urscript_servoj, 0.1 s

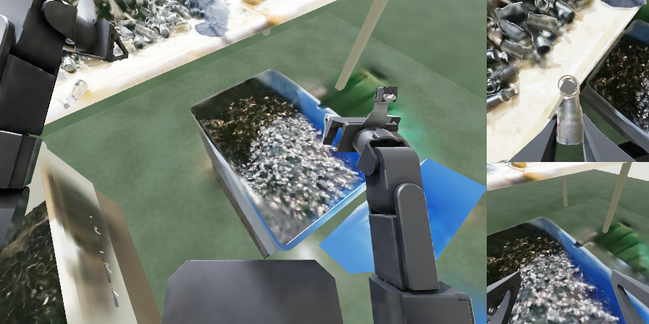R joints 2 5 -1 -112 -6 -1 43, 557 -220 -7, 93 3 -38, 2 -100 -3, 99. L joints 40 -34 -17 84 43 -4 -76, 688 312 74, 60 -17 -78, -28 -96 0, 24. Torso joints 140. Base. Camera 220 24 381, 50 0 -87, 0 -100 -1
servoj([0.0269, 0.0836, -0.0103, -1.9563, -0.1118, -0.0158, 0.7433]) # right
rq_move(2) # right
servoj([0.6925, -0.5996, -0.3038, 1.4684, 0.7575, -0.0673, -1.3229]) # left
rq_move(195) # left
set_torso([0.140])
set_base([0.000, 0.000, 0.0000])

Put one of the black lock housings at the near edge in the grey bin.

rq_move(0) # right
servoj([0.6490, -0.6101, -0.2906, 1.5354, 0.7510, -0.0087, -1.3281]) # left
rq_move(255) # left
set_base([0.000, 0.000, -0.0002])
